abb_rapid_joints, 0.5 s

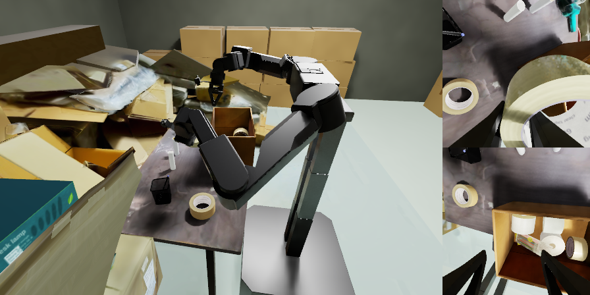R joints -90 41 79 -121 -111 -72 70, 389 -130 363, 10 25 -96, 14 -96 -24, 66. L joints 62 -42 -59 106 97 43 -73, 448 129 299, 9 -51 -85, -24 -84 48, 27. Camera 216 869 793, 11 -82 -56, -99 -14 0
T_ROB_R: MoveAbsJ [-89.6,40.9,79.5,-120.8,-111.3,-72.0,69.7], vmax, fine, tool0;
T_ROB_R: g_MoveTo 65.7;
T_ROB_L: MoveAbsJ [62.3,-41.7,-58.8,106.1,97.2,43.1,-72.9], vmax, fine, tool0;
T_ROB_L: g_MoveTo 27.0;

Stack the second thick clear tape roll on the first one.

T_ROB_R: MoveAbsJ [-94.1,49.3,88.3,-126.9,-109.8,-70.0,70.8], vmax, fine, tool0;
T_ROB_R: g_MoveTo 67.1;
T_ROB_L: MoveAbsJ [69.1,-46.6,-69.0,106.6,95.7,41.1,-75.9], vmax, fine, tool0;
T_ROB_L: g_MoveTo 0.3;
